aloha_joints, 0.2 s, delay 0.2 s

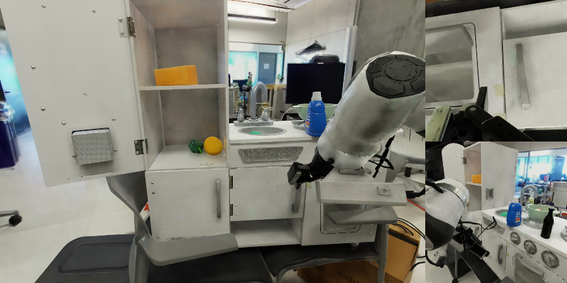R joints -19 37 20 -121 -123 152 134, 621 5 160, 59 -26 -76, 40 92 -1, 84. Camera 235 394 411, 93 -29 -25, -30 -95 -3
[-0.330, 0.643, 0.342, -2.116, -2.152, 2.653, 2.346, 0.96]

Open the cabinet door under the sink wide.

[-0.335, 0.881, 0.295, -1.829, -2.294, 2.763, 2.283, 0.50]
